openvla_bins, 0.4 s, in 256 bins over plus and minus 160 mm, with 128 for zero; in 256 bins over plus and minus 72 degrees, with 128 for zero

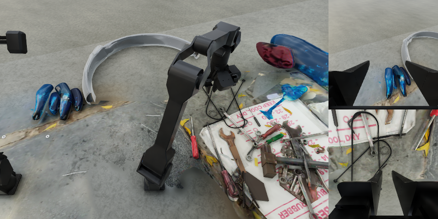R 183 -76 822, -2 64 77, -95 22 -21, 22. L -500 -203 677, -3 -16 99, 100 0 3, 86. Camera 674, 1 -62 -78

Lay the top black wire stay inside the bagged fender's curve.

143 145 148 128 126 126 63 128 128 128 128 128 128 255
